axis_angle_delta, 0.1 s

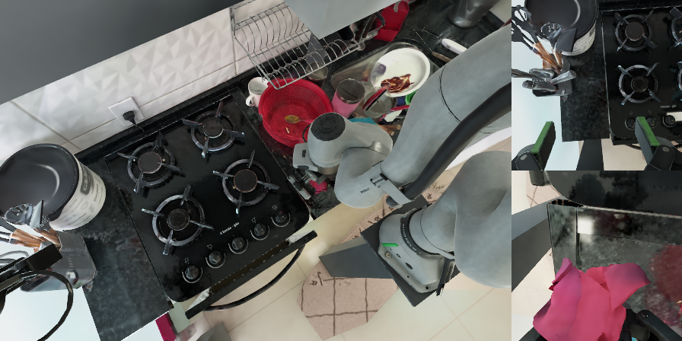R 268 -317 72, -12 -19 -97, 98 12 -15, 22. L 346 336 430, 44 -1 -90, -2 -100 0, 85. Camera 139 24 904, 30 -18 -93, -52 -86 0

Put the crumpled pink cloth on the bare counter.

right position: 0.9 -1.7 -3.7; rotation: -0.18 0.00 0.98 2.5; gripper: 0.0
